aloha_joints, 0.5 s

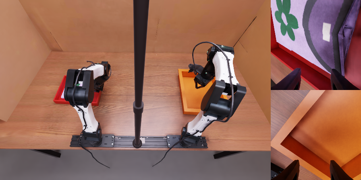R joints -17 95 89 -85 0 -58, 276 -337 195, 0 0 -100, 65 -76 0, 36. L joints -4 105 66 -54 -40 -5, 312 333 80, 1 64 -77, -1 -77 -64, 35. Camera -190 30 845, 55 0 -84, 1 -100 0
[-0.077, 1.830, 1.146, -0.939, -0.693, -0.087, 0.39, -0.299, 1.654, 1.562, -1.483, -0.002, -1.011, 0.40]

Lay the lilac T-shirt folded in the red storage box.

[-0.229, 1.826, 1.288, -1.189, -0.676, -0.276, 0.39, -0.299, 1.654, 1.562, -1.483, -0.002, -1.011, 0.40]
